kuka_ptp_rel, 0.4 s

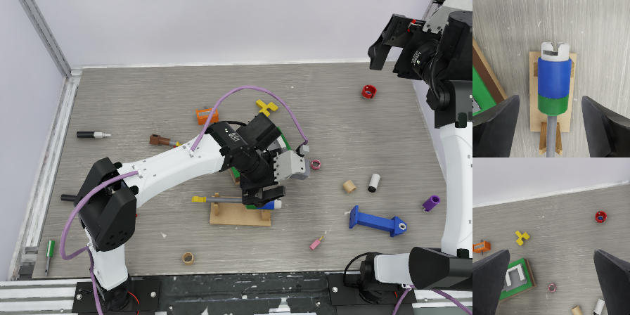R joints -4 76 101 -45 -6 10, 367 -307 421, 94 4 -34, -3 -98 -21, 88. L joints -54 105 88 -48 18 35, 215 -51 126, -3 -50 -86, -100 5 1, 65. Camera -182 16 959, 51 -1 -86, -3 -100 -1

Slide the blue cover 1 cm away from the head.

L: PTP_REL {A1 0.00, A2 -0.12, A3 -0.48, A4 0.52, A5 -0.05, A6 -0.17}
L: GRIP(64.2)
